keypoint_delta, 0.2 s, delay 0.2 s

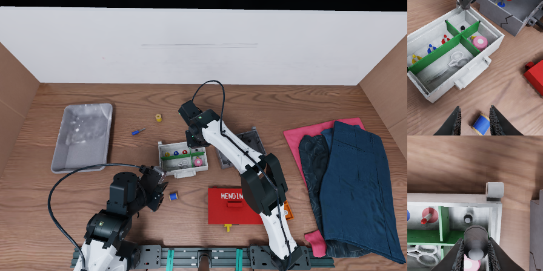R -8 791 364, -6 98 20, 98 3 18, 17. L -126 721 183, 47 66 59, 82 -8 -56, 21. Camera 876, 1 89 45, 100 -1 0

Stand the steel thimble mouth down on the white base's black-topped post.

R490520495510500497498500493 L500500500496500503504500498
